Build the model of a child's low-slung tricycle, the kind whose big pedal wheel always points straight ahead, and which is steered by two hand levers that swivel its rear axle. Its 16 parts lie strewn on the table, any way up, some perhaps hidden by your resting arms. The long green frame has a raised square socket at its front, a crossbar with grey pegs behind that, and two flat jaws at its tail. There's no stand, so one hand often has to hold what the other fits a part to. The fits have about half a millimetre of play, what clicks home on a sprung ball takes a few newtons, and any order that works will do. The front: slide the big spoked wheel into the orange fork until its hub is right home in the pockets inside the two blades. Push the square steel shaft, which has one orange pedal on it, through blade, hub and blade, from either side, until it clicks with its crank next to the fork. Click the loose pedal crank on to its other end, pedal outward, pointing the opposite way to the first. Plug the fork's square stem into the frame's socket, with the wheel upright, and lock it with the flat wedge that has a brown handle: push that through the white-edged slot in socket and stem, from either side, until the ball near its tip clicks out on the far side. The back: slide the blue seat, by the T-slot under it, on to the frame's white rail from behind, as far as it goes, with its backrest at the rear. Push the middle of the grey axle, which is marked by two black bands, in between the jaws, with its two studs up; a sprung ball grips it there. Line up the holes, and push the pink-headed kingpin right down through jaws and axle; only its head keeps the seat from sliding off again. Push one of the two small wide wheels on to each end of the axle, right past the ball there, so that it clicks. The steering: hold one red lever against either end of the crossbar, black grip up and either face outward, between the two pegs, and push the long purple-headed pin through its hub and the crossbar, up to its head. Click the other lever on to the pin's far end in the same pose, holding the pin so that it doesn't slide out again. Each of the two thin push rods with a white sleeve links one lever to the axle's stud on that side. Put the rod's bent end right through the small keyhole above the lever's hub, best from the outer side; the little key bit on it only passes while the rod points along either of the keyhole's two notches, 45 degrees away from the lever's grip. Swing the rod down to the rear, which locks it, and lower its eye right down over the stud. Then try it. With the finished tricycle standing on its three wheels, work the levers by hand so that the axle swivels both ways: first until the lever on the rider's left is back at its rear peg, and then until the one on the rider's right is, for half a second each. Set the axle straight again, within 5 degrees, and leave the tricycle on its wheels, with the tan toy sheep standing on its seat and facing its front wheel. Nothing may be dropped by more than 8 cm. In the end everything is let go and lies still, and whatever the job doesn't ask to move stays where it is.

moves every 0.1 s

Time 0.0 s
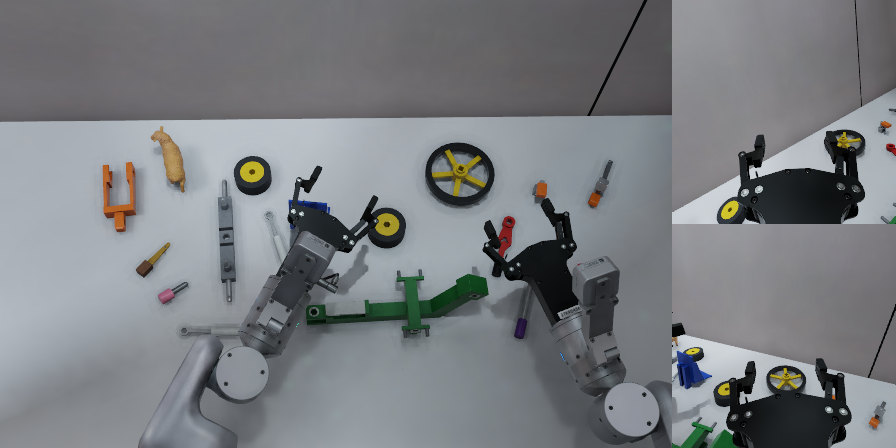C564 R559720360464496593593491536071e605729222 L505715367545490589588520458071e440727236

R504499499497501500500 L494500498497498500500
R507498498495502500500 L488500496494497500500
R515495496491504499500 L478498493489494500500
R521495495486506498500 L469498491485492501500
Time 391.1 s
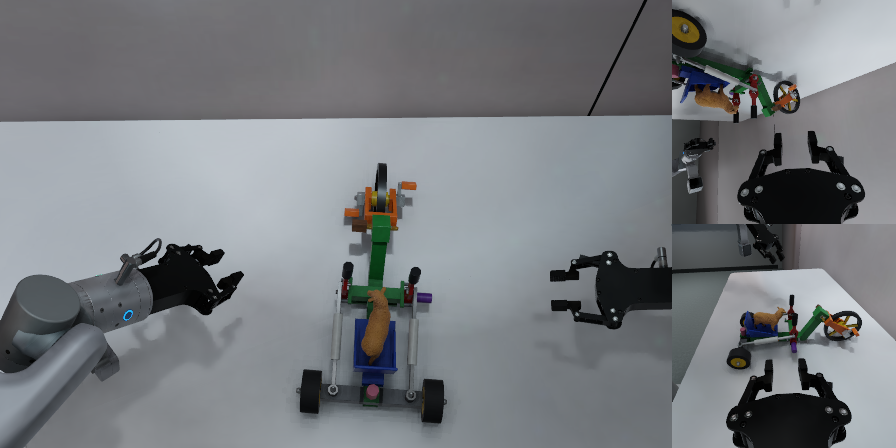C564 R568721335403524507507499600030e640670260 L469717340555567550434498575030e395656239

done
